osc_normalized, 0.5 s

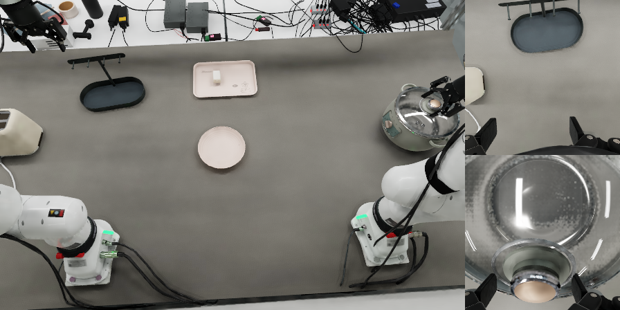R 402 -774 171, 2 49 -87, -100 0 -2, 89. L 506 556 440, -6 2 -100, 1 -100 -2, 88. Camera -202 19 1081, 44 -2 -90, -6 -100 -1

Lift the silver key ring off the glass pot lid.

[-0.003, 0.003, -0.003, 0.007, 0.006, -0.005, -0.53, 0.000, 0.000, 0.000, 0.000, 0.000, 0.000, -0.99]
